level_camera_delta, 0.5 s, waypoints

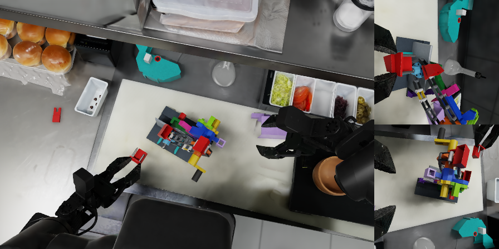R 205 829 170, -49 85 17, 31 -1 95, 55. L -163 956 113, 57 50 65, 81 -24 -53, 31. Camera 1110, 0 97 24, 100 0 0

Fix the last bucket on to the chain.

R500500500500500500501 L631545484466499441485
